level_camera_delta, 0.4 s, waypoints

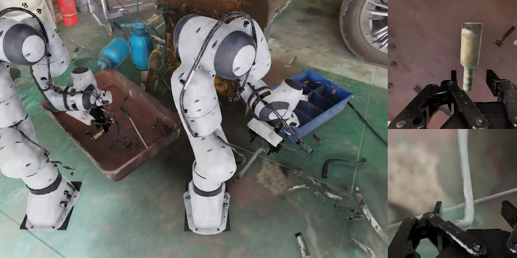R 283 913 726, -17 98 -3, -72 -10 69, 86. L -452 971 898, 0 100 0, -86 0 51, 47. Camera 991, 0 74 68, 100 0 0

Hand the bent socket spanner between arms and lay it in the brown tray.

R495551496500497499477 L500500500500500500499
